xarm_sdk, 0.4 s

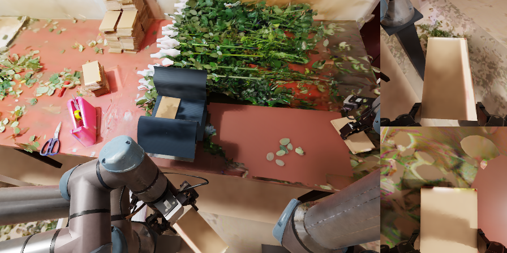R 438 -464 32, 0 0 -100, -30 95 0, 78. L 93 118 144, -29 -34 -89, -75 66 0, 77. Camera 51 27 781, 47 14 -87, 9 -99 -11
right.set_servo_cartesian([438.4, -464.3, 31.8, 180.0, -0.1, -162.5])
right.set_gripper_position(757)
left.set_servo_cartesian([92.7, 118.1, 144.4, -179.9, -26.5, -131.2])
left.set_gripper_position(751)

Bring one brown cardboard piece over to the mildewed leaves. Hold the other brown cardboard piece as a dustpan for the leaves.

right.set_servo_cartesian([438.6, -464.5, 31.9, 180.1, 0.0, -162.5])
right.set_gripper_position(372)
left.set_servo_cartesian([88.7, 116.8, 139.4, -180.2, -26.7, -131.0])
left.set_gripper_position(361)
